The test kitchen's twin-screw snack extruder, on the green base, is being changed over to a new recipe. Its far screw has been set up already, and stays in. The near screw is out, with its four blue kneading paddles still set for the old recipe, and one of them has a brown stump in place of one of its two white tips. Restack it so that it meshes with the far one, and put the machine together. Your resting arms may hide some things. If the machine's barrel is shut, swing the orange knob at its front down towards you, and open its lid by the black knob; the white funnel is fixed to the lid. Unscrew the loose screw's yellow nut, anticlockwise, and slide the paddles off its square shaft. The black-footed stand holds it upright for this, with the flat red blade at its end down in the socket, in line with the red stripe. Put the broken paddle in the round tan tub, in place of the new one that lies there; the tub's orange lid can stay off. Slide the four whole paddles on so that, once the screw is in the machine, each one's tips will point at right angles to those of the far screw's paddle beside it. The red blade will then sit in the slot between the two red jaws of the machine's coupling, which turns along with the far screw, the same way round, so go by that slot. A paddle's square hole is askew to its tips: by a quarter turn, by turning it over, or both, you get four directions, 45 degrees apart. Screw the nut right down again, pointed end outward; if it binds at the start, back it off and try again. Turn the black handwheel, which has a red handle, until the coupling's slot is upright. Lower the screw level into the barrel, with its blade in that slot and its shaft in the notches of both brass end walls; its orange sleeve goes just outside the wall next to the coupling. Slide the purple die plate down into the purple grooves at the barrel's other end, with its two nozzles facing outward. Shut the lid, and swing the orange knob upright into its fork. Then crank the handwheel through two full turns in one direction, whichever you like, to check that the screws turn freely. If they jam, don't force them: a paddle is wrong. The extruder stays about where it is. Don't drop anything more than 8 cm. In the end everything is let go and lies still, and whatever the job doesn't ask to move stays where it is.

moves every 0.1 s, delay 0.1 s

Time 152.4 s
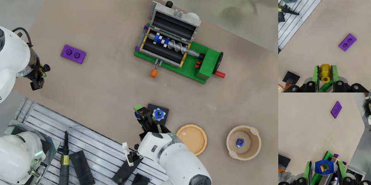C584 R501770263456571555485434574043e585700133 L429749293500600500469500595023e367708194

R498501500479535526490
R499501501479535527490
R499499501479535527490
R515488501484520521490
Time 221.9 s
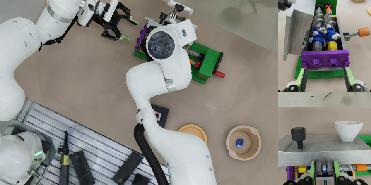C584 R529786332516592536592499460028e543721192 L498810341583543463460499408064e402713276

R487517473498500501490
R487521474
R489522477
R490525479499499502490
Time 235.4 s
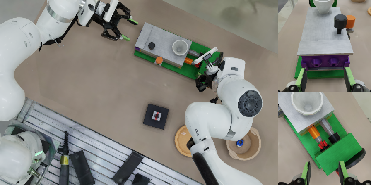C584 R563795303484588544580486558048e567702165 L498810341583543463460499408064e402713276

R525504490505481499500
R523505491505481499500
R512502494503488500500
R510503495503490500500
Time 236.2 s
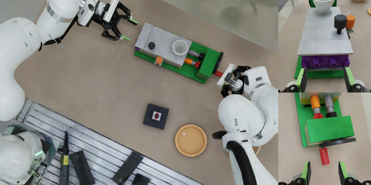C584 R580800298470585544551475582048e571702165 L498810341583543463460499408064e402713276

R502502499502494500500
R506503498502494500500
R505502498502494500500
R502501499502495500500
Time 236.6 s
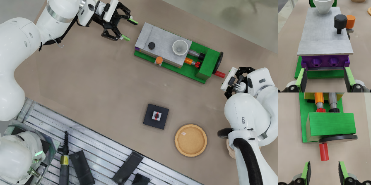C584 R583801297468584544544472585048e571702166 L498810341583543463460499408064e402713276

R503502498502495501500
R504502498502495500500
R501500499502496500500
hold
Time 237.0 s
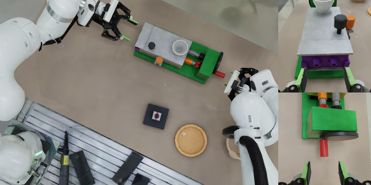C584 R585802297466583544538469587048e571702166 L498810341583543463460499408064e402713276

R497499500
R497499499
R497499499
R498499500
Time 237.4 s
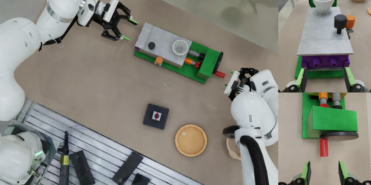C584 R585803297465583544537469587048e571702166 L498810341583543463460499408064e402713276

R499499499
R499499499
hold
hold
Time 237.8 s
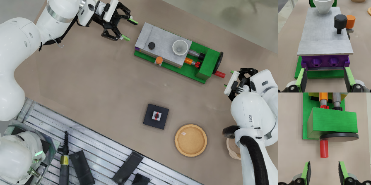C584 R585802297465582544537469587048e571702167 L498810341583543463460499408064e402713276

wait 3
R495509506
R492517510499500501500
R493518511
R495514511
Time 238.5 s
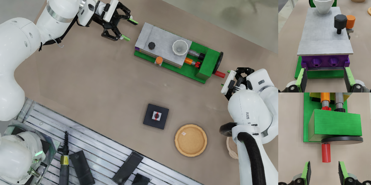C584 R582807298464583543537470588048e570703169 L498810341583543463460499408064e402713276

R495508508
R495510507
R497511507
R498507506
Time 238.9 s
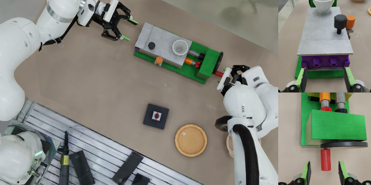C584 R580811301464583543537470588048e568705174 L498810341583543463460499408064e402713276

R498505505
R498506505
R497508506
R498508506
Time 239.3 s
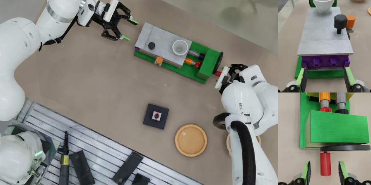C584 R579813302464583543537470588048e568706176 L498810341583543463460499408064e402713276

R499505504
R500502502500500500460
R500500501500500500460
R500500501500500500460
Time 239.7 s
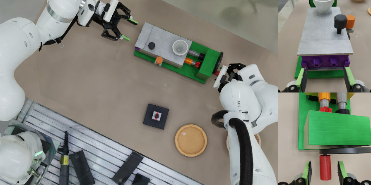C584 R579815303464583543537470588040e567707177 L498810341583543463460499408064e402713276

R500500501500500500465
R501500501500500500476
R500501500500500500481
R500501500500500500481
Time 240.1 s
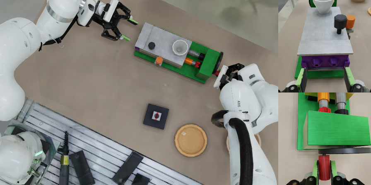C584 R579814303464582544537470588020e567707178 L498810341583543463460499408064e402713276

R500506501500500500481
R500511501
R502519506
R504522511
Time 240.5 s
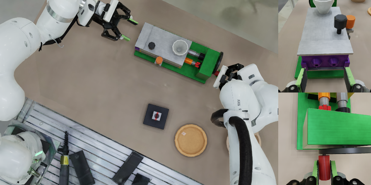C584 R579817304464582544537470588020e567708180 L498810341583543463460499408064e402713276

R507519517
R508515520
R509506522
R510501523
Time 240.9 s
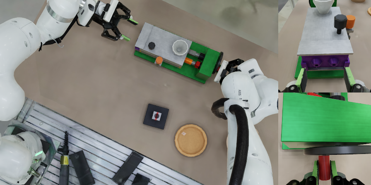C584 R582823311464582544537470588020e566712187 L498810341583543463460499408064e402713276

R509493521
R508487520
R506480515
R505475511
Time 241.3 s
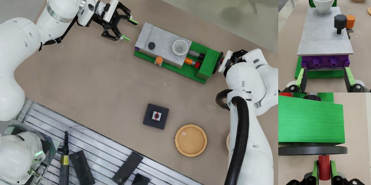C584 R585820318464582544537470588020e567716191 L498810341583543463460499408064e402713276

R501474501
R498474495
R494477486
R492482481
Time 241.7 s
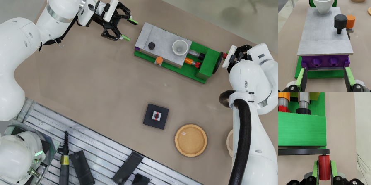C584 R585810319464582544537469588020e567713188 L498810341583543463460499408064e402713276

R490491476
R489498474
R489507475
R490514476
